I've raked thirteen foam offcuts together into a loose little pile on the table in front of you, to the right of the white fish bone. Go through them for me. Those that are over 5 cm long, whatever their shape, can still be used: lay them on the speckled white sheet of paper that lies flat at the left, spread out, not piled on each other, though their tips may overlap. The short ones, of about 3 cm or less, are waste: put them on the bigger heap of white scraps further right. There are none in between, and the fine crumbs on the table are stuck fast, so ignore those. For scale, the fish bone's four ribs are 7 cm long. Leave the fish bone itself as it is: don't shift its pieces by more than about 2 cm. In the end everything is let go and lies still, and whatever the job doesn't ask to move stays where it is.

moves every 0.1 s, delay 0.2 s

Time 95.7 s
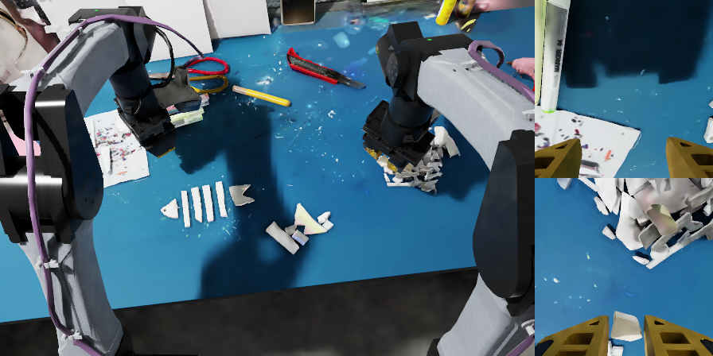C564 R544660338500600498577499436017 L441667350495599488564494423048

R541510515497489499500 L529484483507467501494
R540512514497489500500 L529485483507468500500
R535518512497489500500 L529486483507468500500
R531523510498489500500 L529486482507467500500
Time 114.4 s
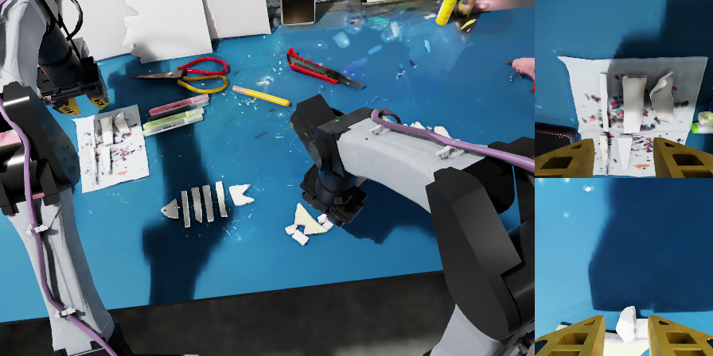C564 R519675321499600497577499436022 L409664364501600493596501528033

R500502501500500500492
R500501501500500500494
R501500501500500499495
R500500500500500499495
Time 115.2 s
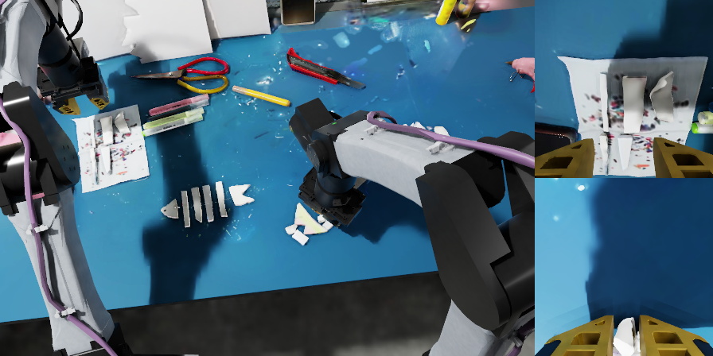C564 R519678321500600496577497436011 L409664364501600493596501528033

R501459500
R501449501
R502444498
R504455495
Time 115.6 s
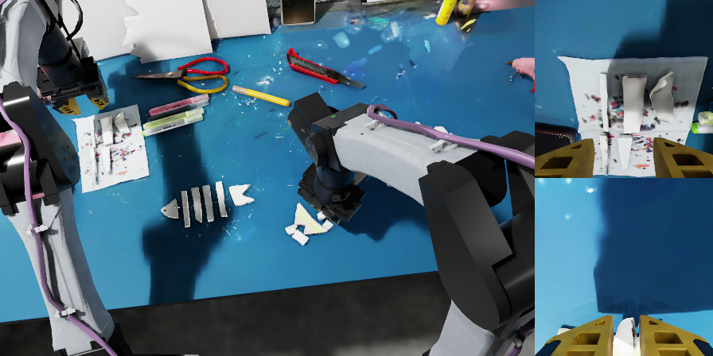C564 R518674321500600495577497436011 L409664364501600493596501528033

R505469493
R506481491
R504484494
R503484496
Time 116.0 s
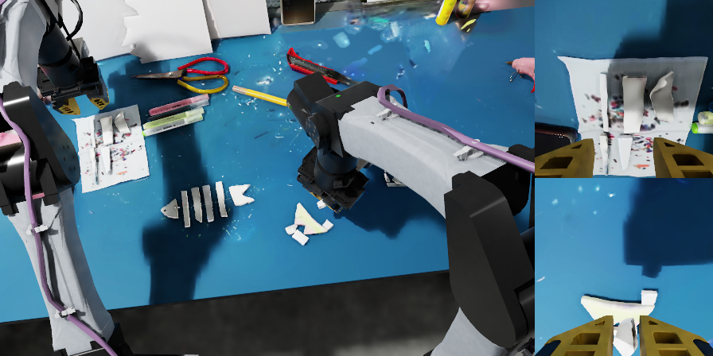C564 R518666322500600496577497436011 L409664364501600493596501528033

R503484497
R502485499
R501488501
R501494501
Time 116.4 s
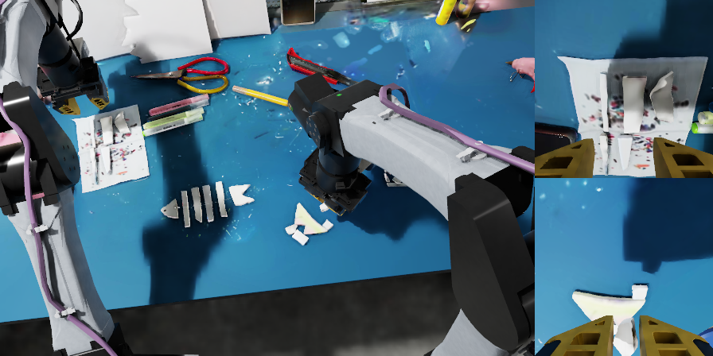C564 R519664321501600494577496436011 L409664364501600493596501528033

hold
hold
hold
hold
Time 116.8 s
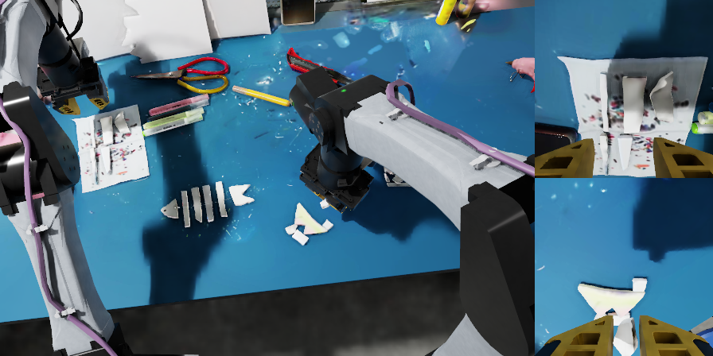C564 R519662321500600496577497436011 L409664364501600493596501528033

R510501509500499500500 L511501495500499500500
R520501517500498500500 L523500489499497501500
R529501525500496500500 L533497483499496501500
R534503530500495500500 L540484486503495502500
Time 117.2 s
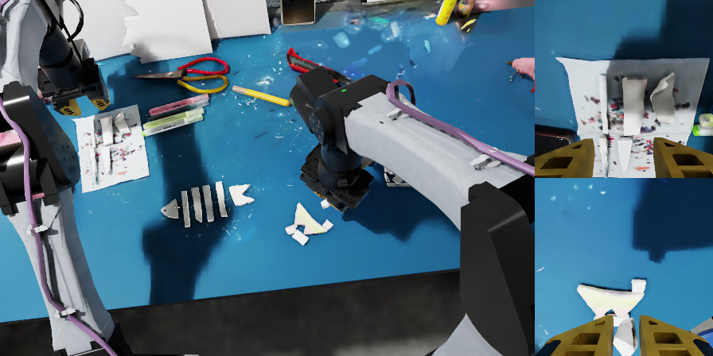C564 R520661321500600496577497436011 L410666362502600491596501529033

R534506529498493499500 L541477490507494504500
R534510527496492499500 L538477490507493504500
R534511526496491499500 L536482488506492504515
R534511526496491499500 L536487487504492504515
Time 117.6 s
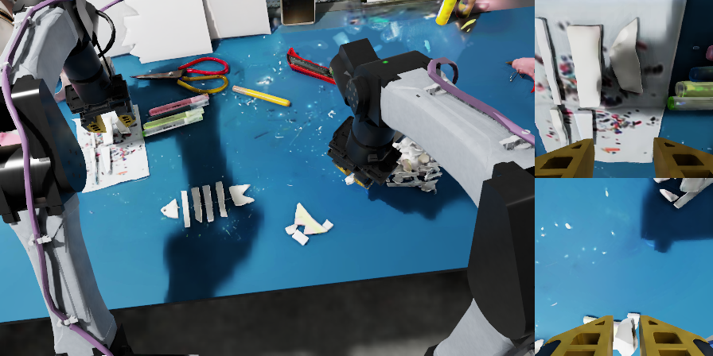C564 R530659331500600499577500436011 L423667355502599487595502531033

R533510525497491499500 L536489484503492503509
R533511526496491500500 L536488484504492504500
R534511525496491500500 L535486483504491504500
R534512526496491500500 L535485484504491504500
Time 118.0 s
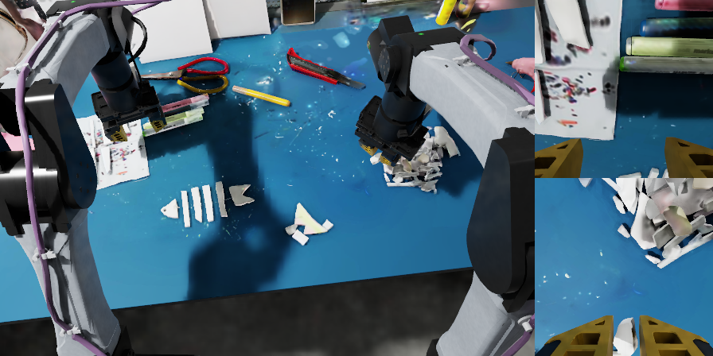C564 R542659340500600499579499439011 L436666350501599488593503535048

R533516525496492500500 L535486484504491504500
R533518524496492500500 L534488482503491504500
R529525521496492500500 L534489480502491504500
R527530518495492500500 L533489481502491505500
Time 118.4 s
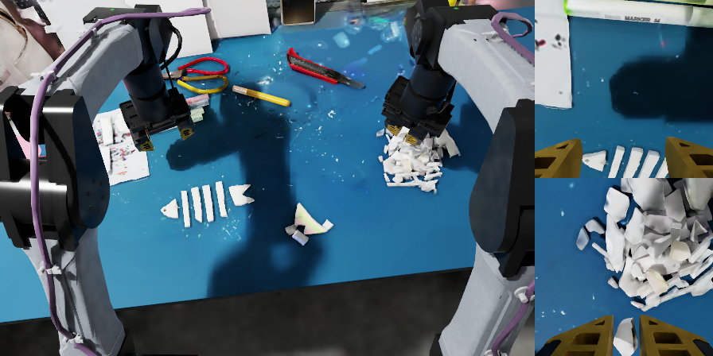C564 R551659349501600500582499442011 L448665345501599488592504540048

R518534512495493501500 L533488481503491505500
R511537508496494501500 L533489480503491505500
R505534504497496501500 L533489479503491504500
R502531505499497501500 L532489480502490504500
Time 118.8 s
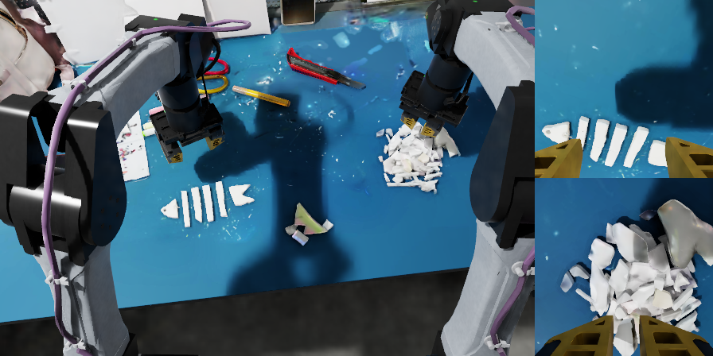C564 R560664355501600497585498447011 L462665338499599487589507545048

R502528505 L532489480502490504500
R502527503 L532489479502490504500
R502525502499499501514 L532489477501491504500
R502524502499499501512 L532488476501491504500
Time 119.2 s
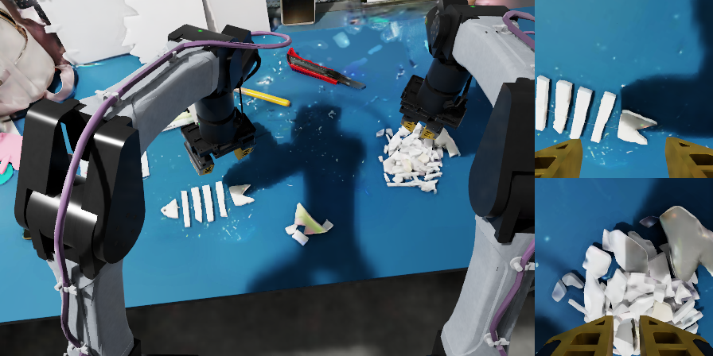C564 R561667355501600497586497449011 L475665332498599488586508550048

R502522502499499501507 L531488476501491504500
R502520502 L531488476500491504500
R501507501 L531488477500490504500
R500491501 L531489477499490505500
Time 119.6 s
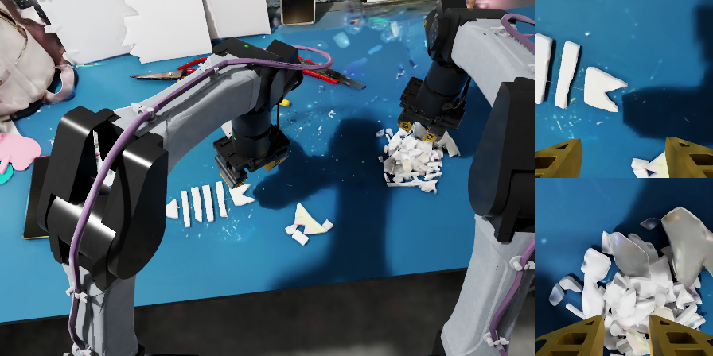C564 R561668355501600497586497449023 L487665327497599489584509554048

R500475501 L528494476497491505500
R500463501 L524499476495491506500
R499468499 L517505477494492507500
R499477496 L513507478494493507500
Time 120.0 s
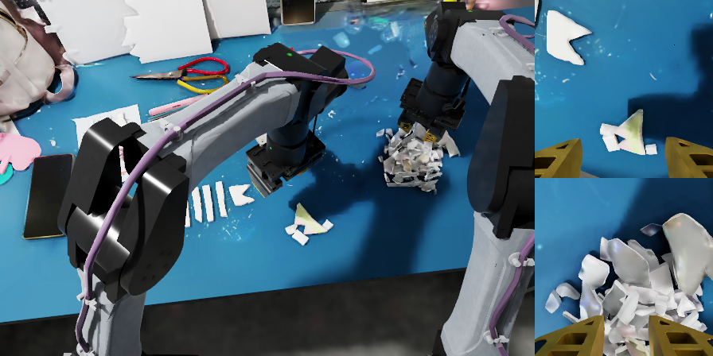C564 R562669356501600497586497450023 L501661321499600493580505559048

R499486493 L509507481495494506500
R499487495 L507507483495495506500
R499487497 L504507485495496506500
R499487498 L502508486495496506500
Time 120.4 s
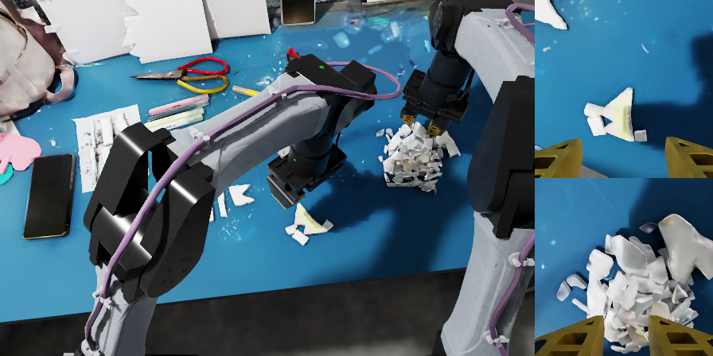C564 R562665357501600496586497450023 L508662317497600492577508563048

R499488499 L498509487496497505500
R500490500 L497510488496497505500
R500491500 L495511490496498505500
R499492501 L494514490496499505500
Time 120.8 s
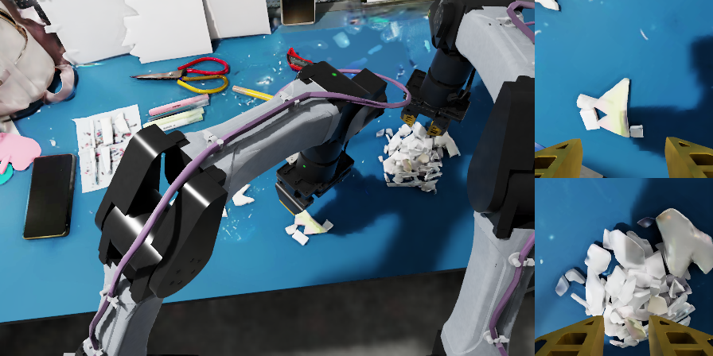C564 R561664356501600495586496450023 L511664316497600491575509565048

R499494501 L494516490496499505500
R499497502 L494518490496499505500
L495515492497500504500
L496513492497500504500
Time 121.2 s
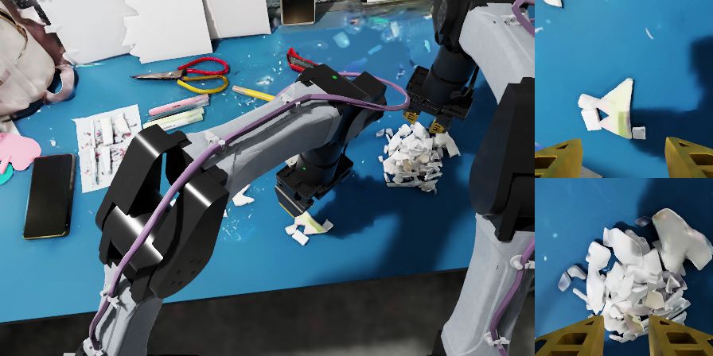C564 R562662356501600496586497450023 L510665315496599490574510566048

L496510493497500504500
L496509493497500504500
L496509492497500504500
L496509492497500504500
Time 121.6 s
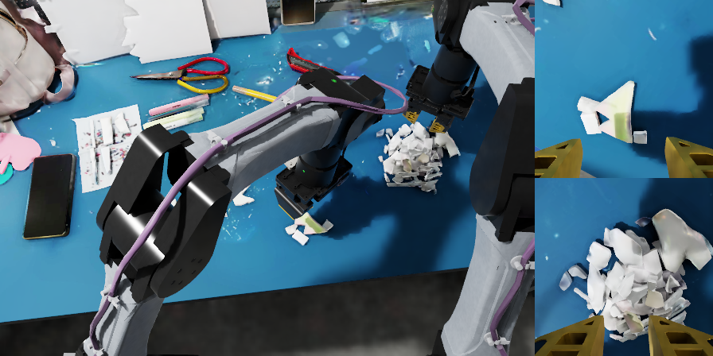C564 R562661356501600496586497450023 L510666315496599490574510566048

L496508493497500504500
L496505495498500503500
L497502497
L497500497
L498499498
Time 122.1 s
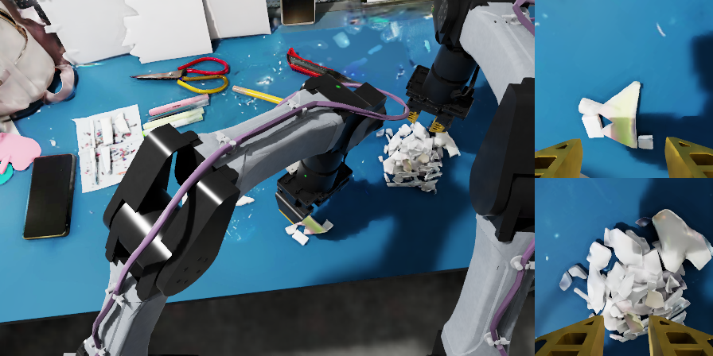C564 R562661356501600496586497450023 L510669313493599488574513566048

L498499498
L498498498
L498499498
L498499498
L498499498
L498499499
L498499499
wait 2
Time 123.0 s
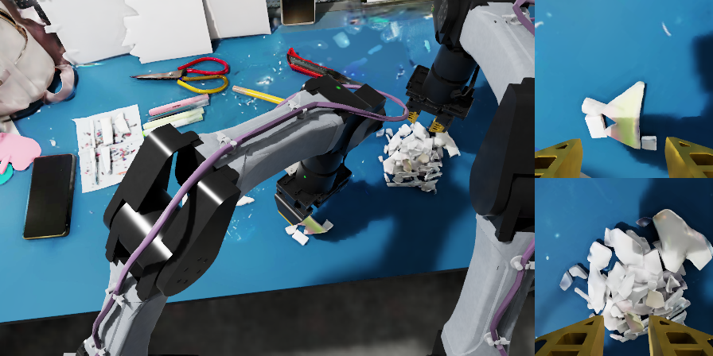C564 R562661356501600496586497450023 L509669313493599487574514566048

hold
L500498501
hold
L500504500
L500510499
L500514498
L503516501
L507515505504500496500
L509514507504500495500
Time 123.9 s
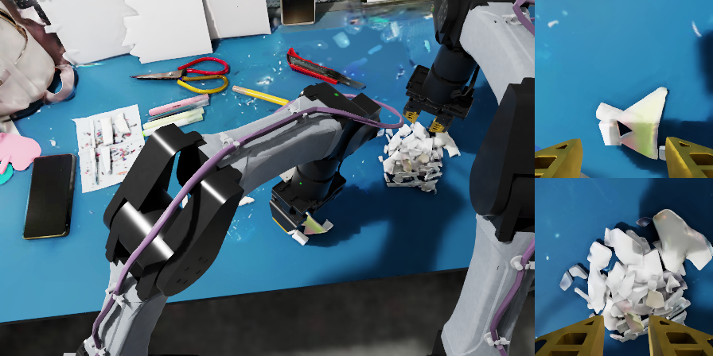C564 R562661356501600496586497450023 L507671310489598484573519565048

L509513508504500495500
L510512509504500495500
L509512508504500496500
L509512508504500496500
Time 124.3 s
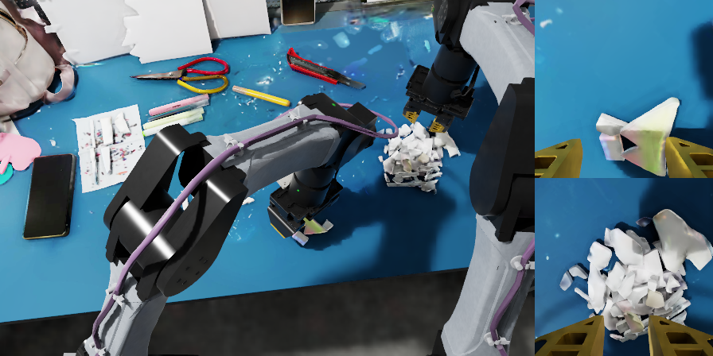C564 R562661356501600496586497450023 L506675309489598484573519565048

L508511507503500496500
L508511507503500496500
L508509507503500497500
L508509507503500497500
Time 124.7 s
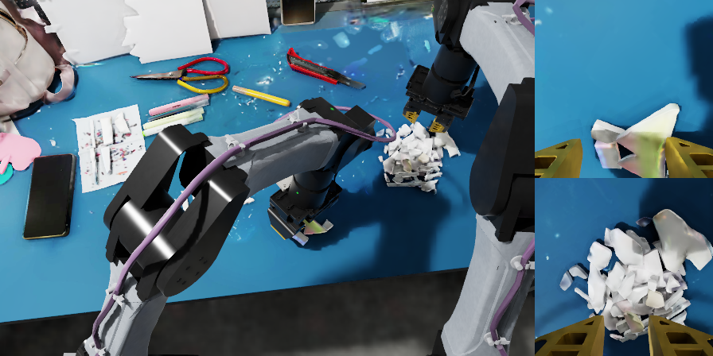C564 R562661356501600496586497450023 L506677309490598484574518565048

L508509507503500497500
L508509507503500497500
L508509507503500497495
L508509507503500497495
L507508506503500497492
L505508505502500498492
L505508504501500498492
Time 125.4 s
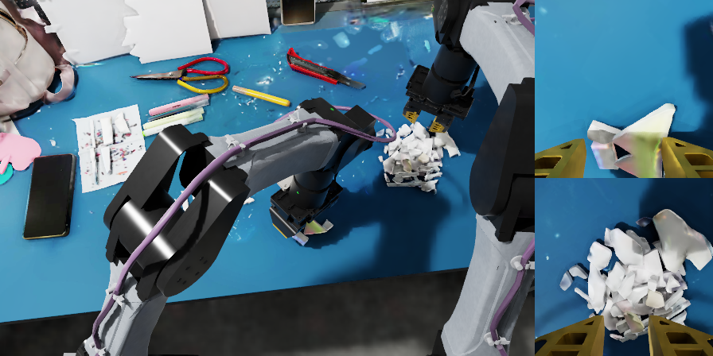C564 R562661356501600496586497450023 L506677310491598485574517565043

L503507503501500499492
L503507502501500499492
L502507502500500499492
L501506501500500500492
